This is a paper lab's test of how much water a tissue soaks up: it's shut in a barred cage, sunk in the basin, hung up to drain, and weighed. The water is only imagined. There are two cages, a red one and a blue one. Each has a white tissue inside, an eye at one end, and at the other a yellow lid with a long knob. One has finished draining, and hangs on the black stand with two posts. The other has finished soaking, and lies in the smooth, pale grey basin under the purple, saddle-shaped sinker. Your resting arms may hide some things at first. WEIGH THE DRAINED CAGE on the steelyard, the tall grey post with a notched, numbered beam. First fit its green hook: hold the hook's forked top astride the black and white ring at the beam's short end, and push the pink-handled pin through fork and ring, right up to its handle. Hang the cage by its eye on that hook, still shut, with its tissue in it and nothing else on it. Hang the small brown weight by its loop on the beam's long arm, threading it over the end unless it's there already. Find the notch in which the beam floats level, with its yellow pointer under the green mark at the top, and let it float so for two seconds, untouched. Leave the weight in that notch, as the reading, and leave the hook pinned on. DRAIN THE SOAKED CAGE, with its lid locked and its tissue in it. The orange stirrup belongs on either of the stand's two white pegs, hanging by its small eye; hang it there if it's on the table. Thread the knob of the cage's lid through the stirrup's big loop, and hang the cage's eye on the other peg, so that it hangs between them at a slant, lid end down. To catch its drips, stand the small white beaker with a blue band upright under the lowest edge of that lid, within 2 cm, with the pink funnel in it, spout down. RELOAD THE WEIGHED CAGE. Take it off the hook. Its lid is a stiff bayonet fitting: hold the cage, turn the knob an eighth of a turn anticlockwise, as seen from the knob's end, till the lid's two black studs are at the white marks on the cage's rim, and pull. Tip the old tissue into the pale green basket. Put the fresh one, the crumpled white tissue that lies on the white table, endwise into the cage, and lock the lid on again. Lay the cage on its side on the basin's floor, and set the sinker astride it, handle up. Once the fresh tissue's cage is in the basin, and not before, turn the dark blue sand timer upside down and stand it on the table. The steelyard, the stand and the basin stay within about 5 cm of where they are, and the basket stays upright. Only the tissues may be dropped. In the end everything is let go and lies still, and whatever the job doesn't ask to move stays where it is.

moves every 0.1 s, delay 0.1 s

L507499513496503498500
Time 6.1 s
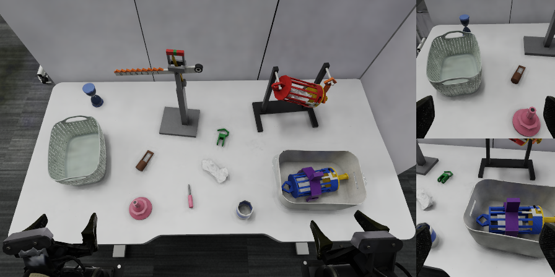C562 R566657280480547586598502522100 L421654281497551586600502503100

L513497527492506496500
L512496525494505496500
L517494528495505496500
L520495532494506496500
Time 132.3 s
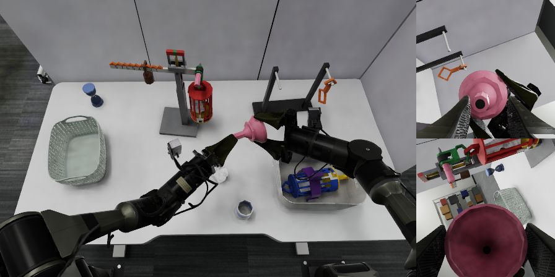C562 R525645331418530549511592462070 L508642321573488567514407467033

R499504495505496497490 L480504500503496523500
R498509490511493492490 L483507507503496526500
R498514485515490488490 L484509510503496528500
R498517483517490486490 L485506512503496527500
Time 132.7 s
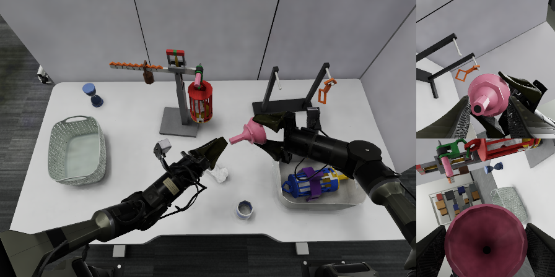C562 R525647330417531547519594472070 L503641321572502569537415463033

R498517481518489486490 L482505512503495527500
R498516480518488486490 L479507513503495526500
R497515480519488485490 L474510513502495526500
R496515479519488485490 L471512513502495526500
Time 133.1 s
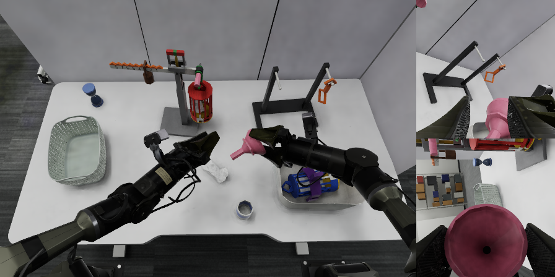C562 R524653325417535543536593493070 L497641325566518573561431462033

R496515479519488485490 L466516512501496526500
R498515481519488485490 L463518511501496526500
R499515483518490486490 L460521509500497524500
R500515485517491486490 L460521507499499523500
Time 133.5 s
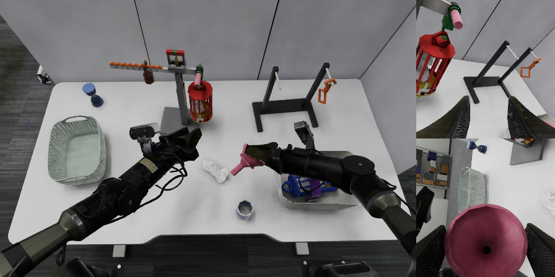C562 R523657318416539538548586518070 L484644329555532577579451464033

R500512488513493489490 L466520504498500518500
R500511489513493489490 L466522499497501518500
R500511488513493489490 L463525495498502518500
R500512488513494489490 L463526493498503518500
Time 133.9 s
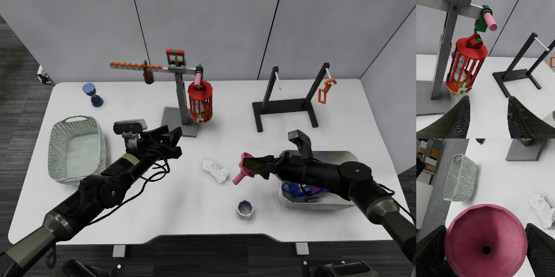C562 R522661314417543536555576535070 L472648331547541578587466465033

R500513488513493489490 L461525490500505519500
R501513487514493488490 L460523488502507518500
R501511489513494490490 L468520487502507514500
R501513488515493488490 L472514485505508514500
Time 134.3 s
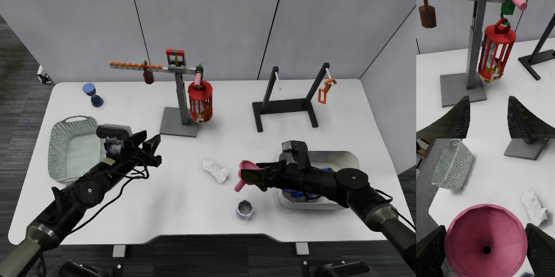C562 R522665310419547535559562551070 L458653328541547578591488460033

R500515486516491487490 L473510484508508514500
R500516485518490486490 L484508487505507510500
R500517484519490485490 L495507491502505505500
R501517484519490484490 L502507494498503500500
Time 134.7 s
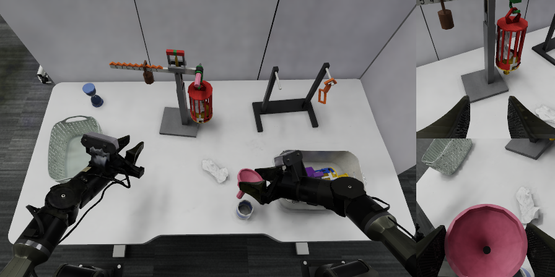C562 R521670304422552535559542569070 L451653326539545580590502456033

R501516485519490485490 L503507495497502499500
R502511491513494490490 L503508496497502499500
R502510492512495491490 L503508496497502499500
R502509493511496492490 L503506496498502499500
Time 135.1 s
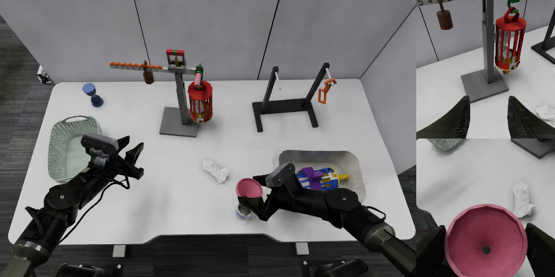C562 R521674300425556535555523580070 L452654325540546579589501455033

R502508493511496492490 L502504498
R502506495509497494490 L501503499
R502505496508498494490
R502506495507498495490
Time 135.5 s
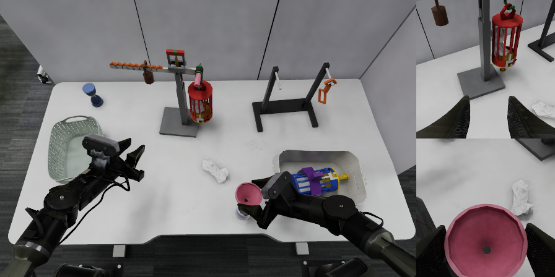C562 R521676298427558536552512585070 L452655325541546579589500454033

R502506495507498494490
R502507495508497494490
R502505496506499495490
R503503498504500497490
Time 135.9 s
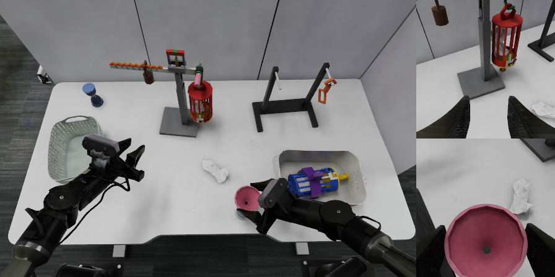C562 R520678296429560537548503588070 L452655325541546579589500454033

R503501500
R503500501
R503500501
R503500500
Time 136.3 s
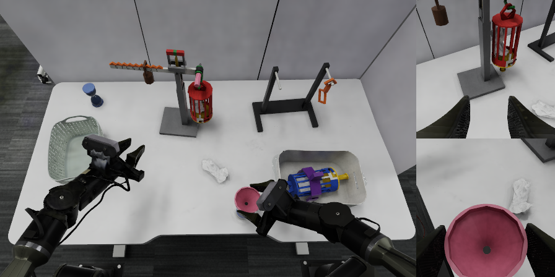C562 R521678296429560538548501588070 L452655325541546579589500454033

R502500500
hold
hold
hold
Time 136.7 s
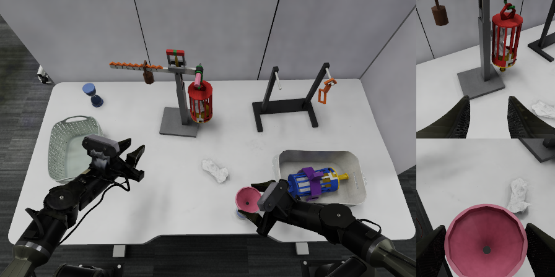C562 R521678296430560539548500587070 L452655325541546579589500454033

R501499501499507500490
R501498502498513499490
R503497503498518500490
R504497505499520502490
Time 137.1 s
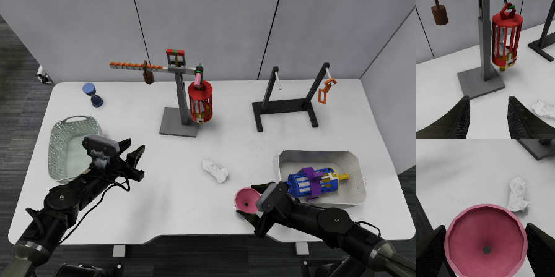C562 R520678296435560546560503580070 L452655325541546579589500454033

R504499505501519502490
R504502504502519503490
R503507505501520502490
R503511505501521502490
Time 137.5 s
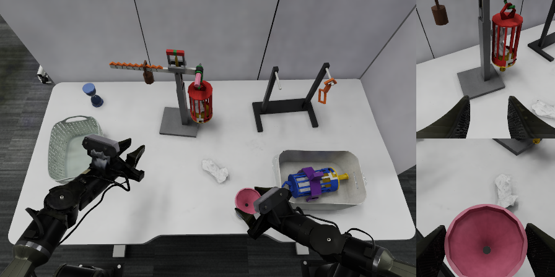C562 R521678296443557559575506566070 L452655325541546579589500454033

R503514505502520500490
R504519505501521499490
R504521505501516499490
R503520504501511499490
